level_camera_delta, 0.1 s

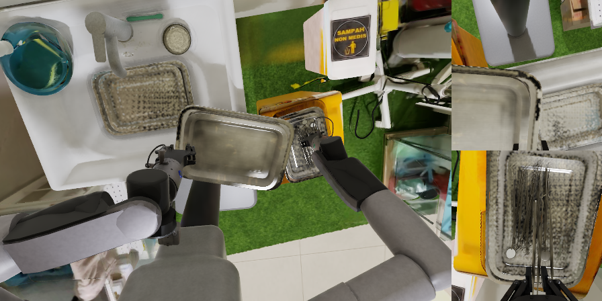R 302 939 -270, 2 100 -9, -93 -2 -37, 12. L -116 599 -205, -2 100 0, -100 -2 4, 32. Camera 747, -1 94 -33, 100 1 0

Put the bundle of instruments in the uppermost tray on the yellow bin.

R511513475500499499488 L510499494502510512501
